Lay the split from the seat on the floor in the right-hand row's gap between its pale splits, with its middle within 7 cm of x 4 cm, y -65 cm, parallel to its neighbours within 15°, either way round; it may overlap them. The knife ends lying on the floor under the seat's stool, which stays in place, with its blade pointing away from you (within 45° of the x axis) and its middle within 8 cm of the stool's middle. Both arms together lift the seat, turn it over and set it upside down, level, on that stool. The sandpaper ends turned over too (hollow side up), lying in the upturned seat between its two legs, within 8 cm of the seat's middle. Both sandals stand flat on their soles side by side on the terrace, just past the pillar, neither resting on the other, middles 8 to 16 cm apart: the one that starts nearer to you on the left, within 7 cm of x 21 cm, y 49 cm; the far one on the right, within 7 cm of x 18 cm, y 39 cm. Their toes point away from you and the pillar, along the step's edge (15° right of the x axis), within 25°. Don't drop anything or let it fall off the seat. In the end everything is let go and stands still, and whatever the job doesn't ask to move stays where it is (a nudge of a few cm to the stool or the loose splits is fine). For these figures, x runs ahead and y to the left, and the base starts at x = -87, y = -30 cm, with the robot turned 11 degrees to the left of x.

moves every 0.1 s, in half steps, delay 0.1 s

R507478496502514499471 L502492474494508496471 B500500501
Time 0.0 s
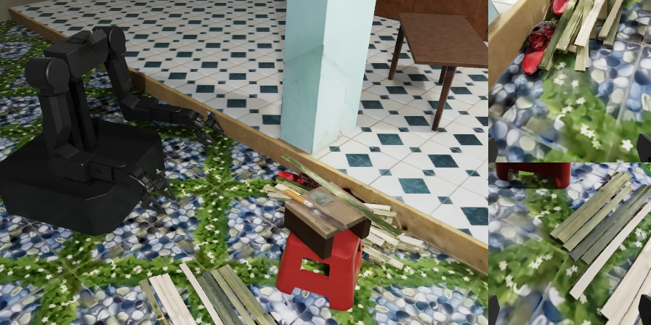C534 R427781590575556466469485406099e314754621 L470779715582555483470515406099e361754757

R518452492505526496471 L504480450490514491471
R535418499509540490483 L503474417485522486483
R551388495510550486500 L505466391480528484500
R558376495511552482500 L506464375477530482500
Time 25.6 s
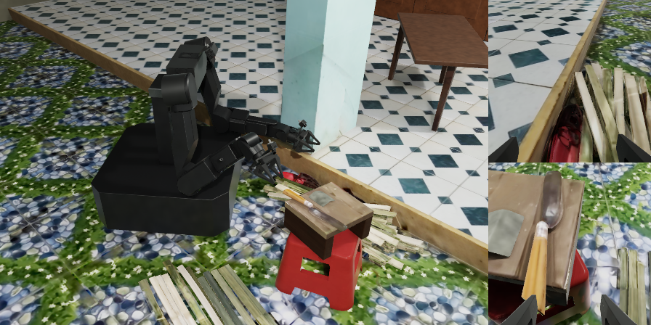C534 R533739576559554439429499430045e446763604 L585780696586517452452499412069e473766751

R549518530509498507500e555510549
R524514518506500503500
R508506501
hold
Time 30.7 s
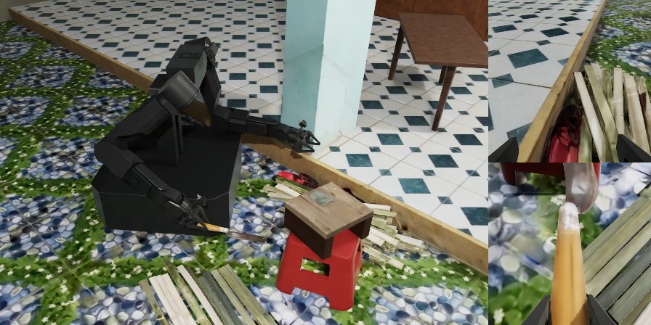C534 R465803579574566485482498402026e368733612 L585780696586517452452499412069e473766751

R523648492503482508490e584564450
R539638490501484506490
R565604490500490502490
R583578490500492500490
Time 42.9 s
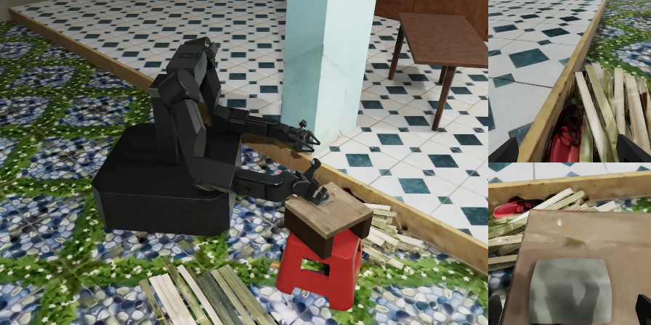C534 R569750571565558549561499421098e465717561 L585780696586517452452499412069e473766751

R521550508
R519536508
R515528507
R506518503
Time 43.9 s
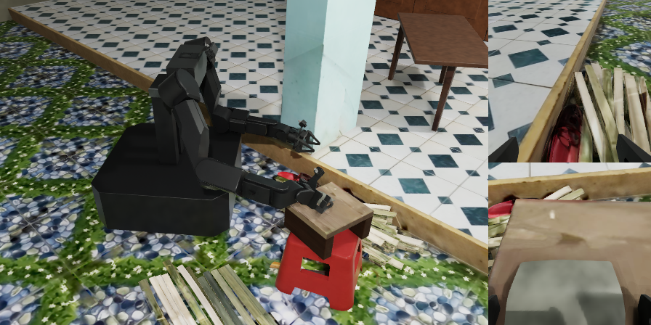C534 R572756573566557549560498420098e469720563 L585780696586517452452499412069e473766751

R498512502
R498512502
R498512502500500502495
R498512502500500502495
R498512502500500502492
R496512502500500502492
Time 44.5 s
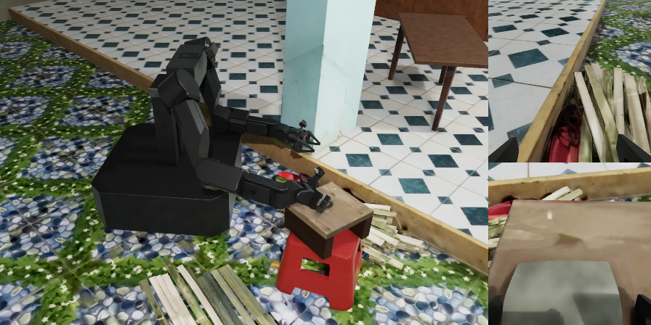C534 R573756572567556549560498420093e470720563 L585780696586517452452499412069e473766751

R494512505500500502492
R494512505500498502492
R495512507500498502492
R496512504500500502492
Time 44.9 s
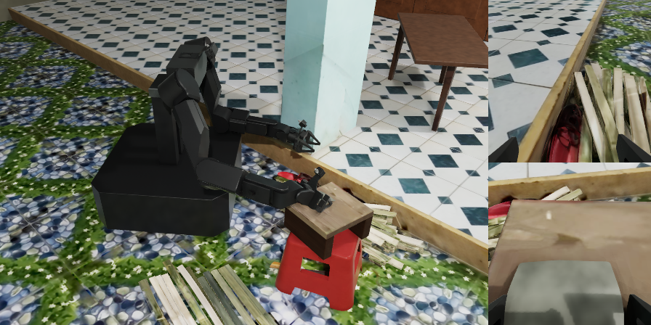C534 R573756572567556549560498420081e470720563 L585780696586517452452499412069e473766751

R496512504500500502492
R494512505500498502492
R495512507500498502492
R494512505500500502495
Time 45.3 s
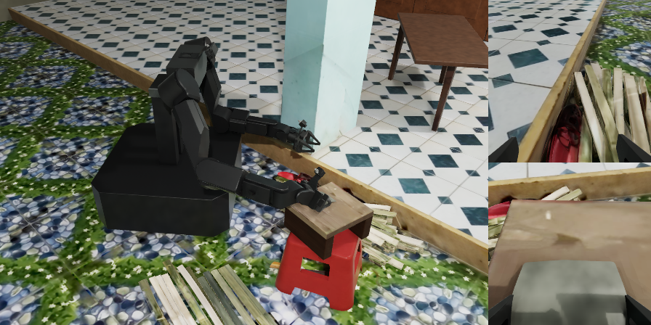C534 R573756572567556548559498420074e470720563 L585780696586517452452499412069e473766751

R494512505500500502495
R494484505500500502506
R494456505
R480438500498500500500
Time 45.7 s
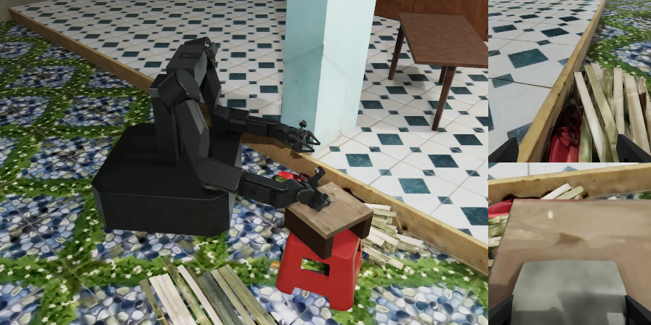C534 R572756574564559549560502420074e468720563 L585780696586517452452499412069e473766751

R469418491496500498500
R428426481488502501500
R397434476484506504500
R362458487481504508500
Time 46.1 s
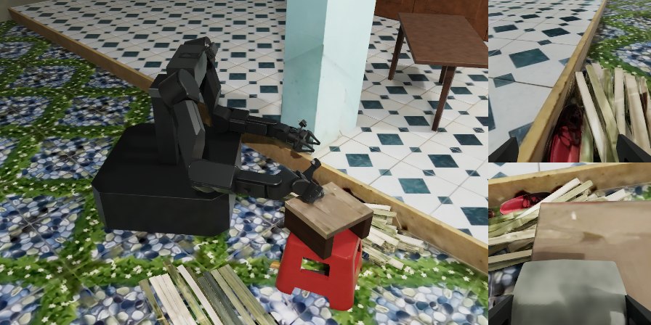C534 R563749575561564547559504419074e460718559 L585780697586517453452499412069e473766751

R357464495481502510500
R354464502481498510500
R357462501479498512500
R362476503479498514500
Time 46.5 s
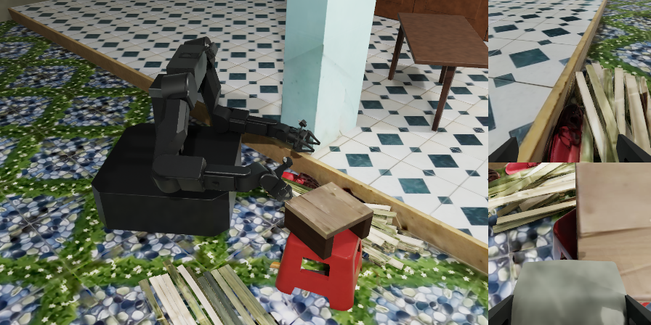C534 R534749572554575538554504416074e434706552 L585780697586517453452499412069e473766751

R419476510485496507500e433436496
R419484516489498507500e425498515
R405500511487500509500
R373532512486500517500
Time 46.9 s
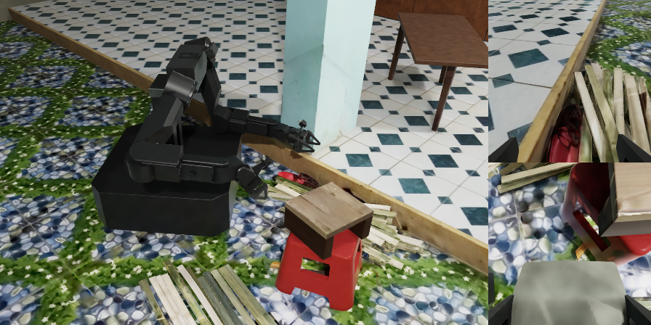C534 R512750570544585528553501415074e416696552 L585780696586517452452499412069e473766751

R383546515488500517500
R394546510486498517500
R396552510484498520500
R396556506484498520500
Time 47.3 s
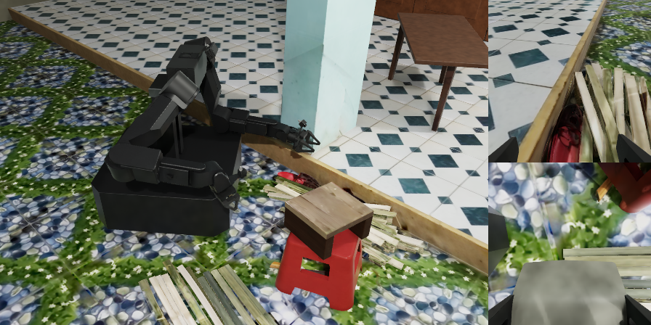C534 R485764571527595518552502414074e397702560 L585780696586517452452499412069e473766751

R394560510486498521500
R398562504484500522500
R400562505486500521500e448516543
R394566510488500523500
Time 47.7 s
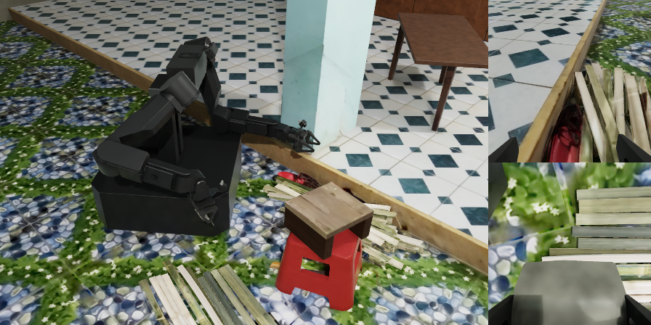C534 R461779570509599505551500414074e385705568 L585780696586517452452499412069e473766751

R394570508486502523500
R394572504486502523500
R394574502486502523500
R391574498486502525500
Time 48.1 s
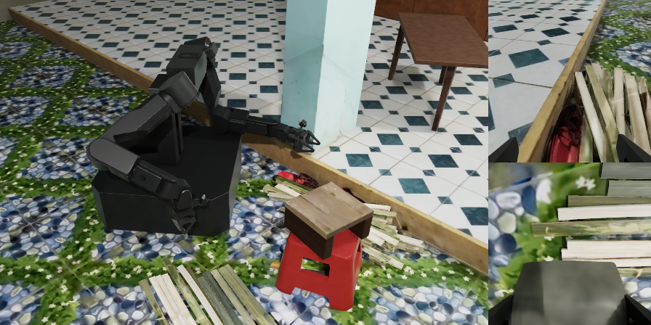C534 R437794570489599493551500414074e376708577 L585780696586517452452499412069e473766751

R391576498486504525500
R391576496486504523500
R389578498486504523500
R389578496484504526500
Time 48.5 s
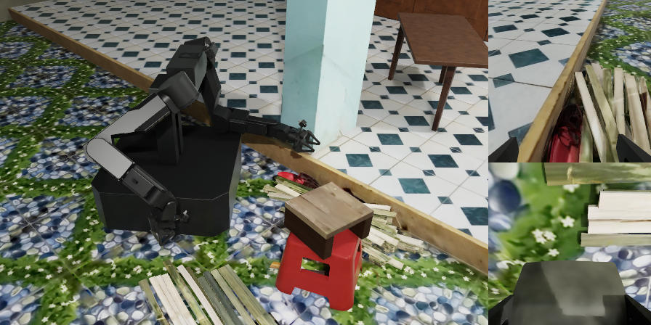C534 R412809570470594483551501414074e371712585 L585780696586517452452499412069e473766751

R391580494484506526500
R397582494484506524500
R417576490486504519500
R425568491488504517500
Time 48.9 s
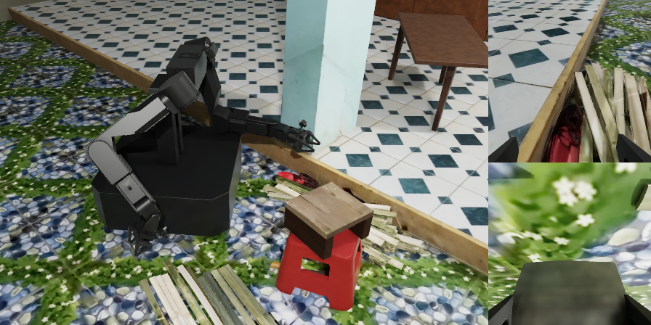C534 R386824571451583473550501413074e370718591 L585780696586517452452499412069e473766751

R446554485489504513500
R463546487491504509500
R484536483490502505500
R495530486494502503500
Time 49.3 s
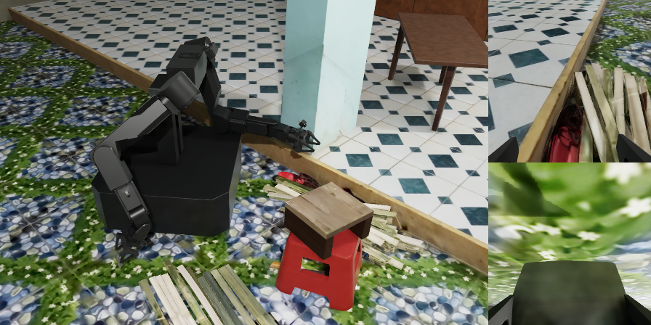C534 R371834571440574469548502412074e372726594 L585780696586517452452499412069e473766751

R503526486494502499500
R506526483494502499500
R513528485
R521532484495500494500
